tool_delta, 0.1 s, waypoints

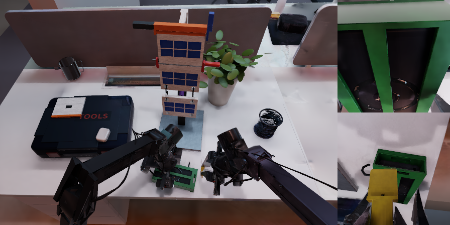R 96 710 300, -47 86 23, -19 15 -97, 19. L -3 782 316, 26 96 -8, 26 1 97, 78. Camera 815, -3 79 61, 100 3 0

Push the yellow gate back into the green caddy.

R490504500496495506481 L500501500500499500459
